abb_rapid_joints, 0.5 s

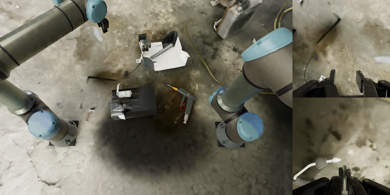R joints 31 -97 131 -134 -70 -62, 403 -688 139, 37 5 -93, -9 100 2, 7. L joints 50 -88 93 -96 -91 14, 471 221 287, 0 0 -100, 80 60 0, 42. Camera -169 -2 976, 37 0 -93, 1 -100 0
T_ROB_R: MoveAbsJ [30.6,-97.1,131.1,-133.8,-70.4,-61.7], vmax, fine, tool0;
T_ROB_R: g_MoveTo 6.8;
T_ROB_L: MoveAbsJ [49.5,-87.6,92.9,-95.6,-90.7,13.5], vmax, fine, tool0;
T_ROB_L: g_MoveTo 41.6;

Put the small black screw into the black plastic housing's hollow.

T_ROB_R: MoveAbsJ [59.1,-96.4,125.8,-134.4,-80.2,-33.1], vmax, fine, tool0;
T_ROB_R: g_MoveTo 0.0;
T_ROB_L: g_MoveTo 42.3;
